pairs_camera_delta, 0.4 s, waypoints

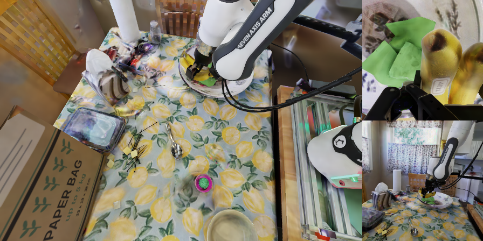R 68 -199 697, -11 24 96, -72 65 -25, 71. Camera 638, 1 -45 -89

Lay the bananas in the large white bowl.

position x=+107 y=-24 z=+0 rotation rx=+2.2 ry=+11.3 rz=+30.5 grip=+1
